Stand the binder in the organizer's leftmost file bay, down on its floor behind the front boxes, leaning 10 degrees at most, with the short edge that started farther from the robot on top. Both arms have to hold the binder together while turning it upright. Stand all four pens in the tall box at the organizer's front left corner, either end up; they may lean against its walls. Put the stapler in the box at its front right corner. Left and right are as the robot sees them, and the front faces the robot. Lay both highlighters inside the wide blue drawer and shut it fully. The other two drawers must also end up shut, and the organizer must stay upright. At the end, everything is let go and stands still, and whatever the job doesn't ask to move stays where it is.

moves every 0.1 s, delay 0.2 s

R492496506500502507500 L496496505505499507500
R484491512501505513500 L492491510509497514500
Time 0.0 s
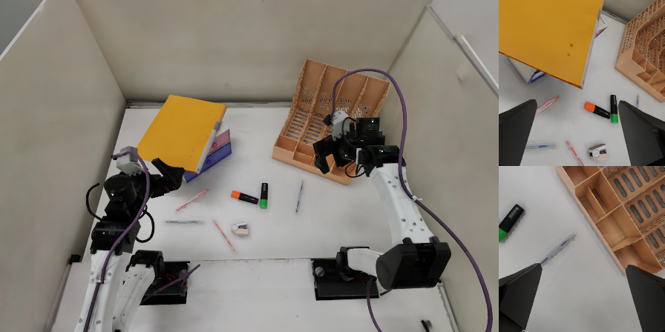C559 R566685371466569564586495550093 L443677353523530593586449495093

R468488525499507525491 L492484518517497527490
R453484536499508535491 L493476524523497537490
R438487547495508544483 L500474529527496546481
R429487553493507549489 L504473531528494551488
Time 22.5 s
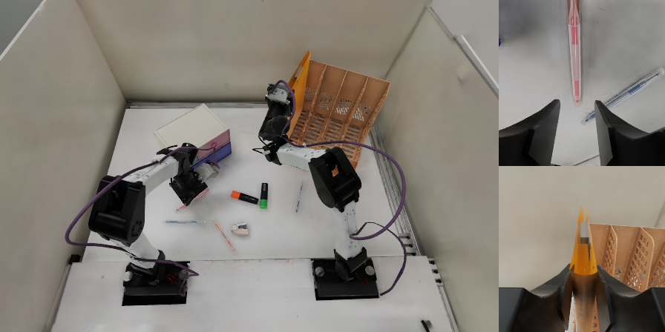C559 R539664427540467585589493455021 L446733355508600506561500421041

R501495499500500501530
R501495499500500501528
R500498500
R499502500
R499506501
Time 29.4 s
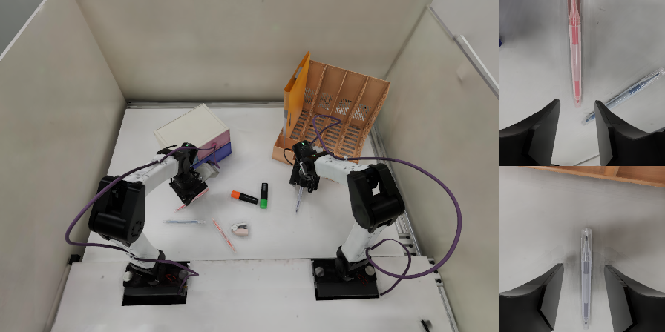C559 R556740371512593534595499469044 L446732355508600506561500421041

hold
hold
hold
R500498500499500500460
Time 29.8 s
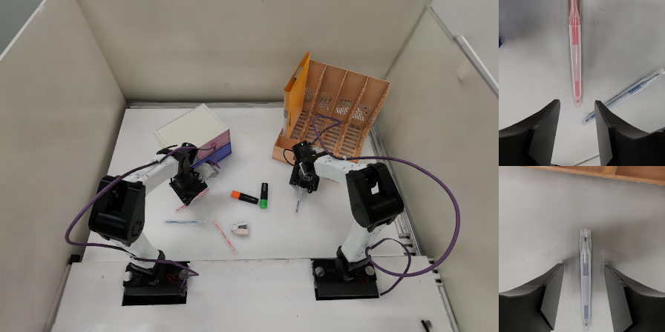C559 R556740371512593534595500468044 L446732355508600506561500421041

R500495500499500500460
R500496500499500500468
R499495500499499500490
R499495501500499500490
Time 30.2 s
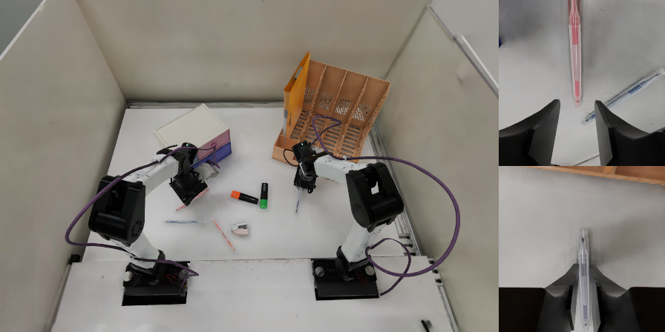C559 R556740371512593533595499468010 L446732355508600506561500421041

R499495501500499500490
R501492495497499499490
R504490489494500498490
R503467508505501498490
R502445528518502499490
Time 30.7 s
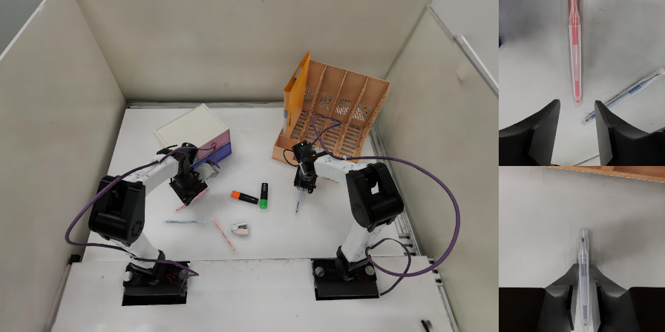C559 R556740370513594531595498468010 L446732355508600506561500421041

R500417547539505502490
R499394559556507505490
R498386556566510508490
R499391548568512510490
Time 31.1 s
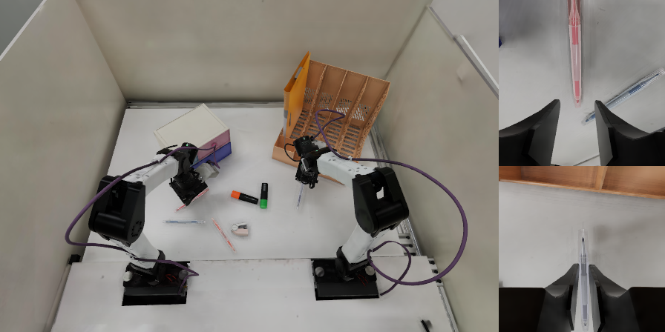C559 R557720380514580558593508465010 L446732355508600506561500421041

R503399536566515511490
R506400529566518513490
R513403526560523506490
R519404523554527501490
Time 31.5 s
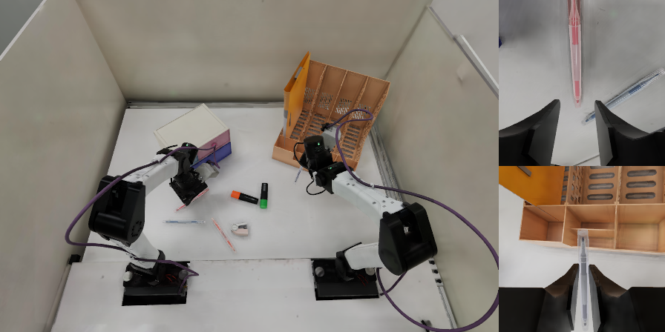C559 R557700387518544588589530467010 L446732355508600506561500421041

R512415542538530492490
R505433558523532486490
R495470556512525489490
R489497542508515493490
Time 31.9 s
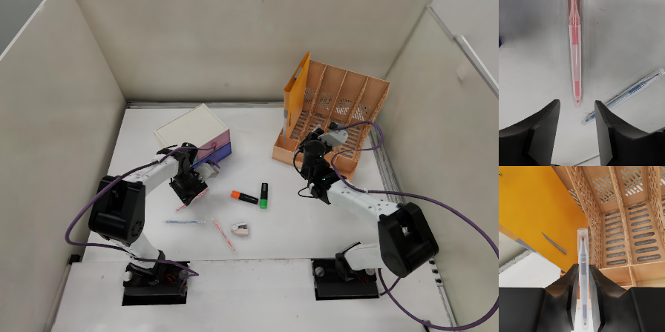C559 R559681399541507591583539460010 L446732355508600506561500421041

R495515514504508496490
R497515504502504497490
R498502501
R499495500503500500490
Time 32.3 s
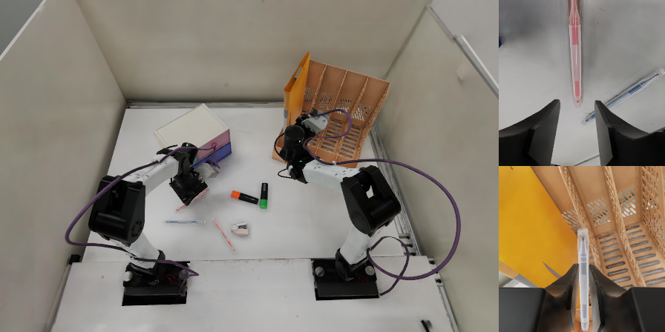C559 R556686409553502585580533450010 L446732355508600506561500421041

R499494499
R498496499
R498496500
R498496500
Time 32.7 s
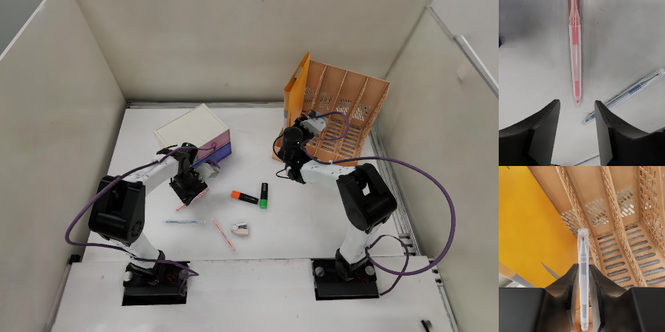C559 R556686409554501584579534449010 L446732355508600506561500421041

R498497500
R498498500
R498499499
hold
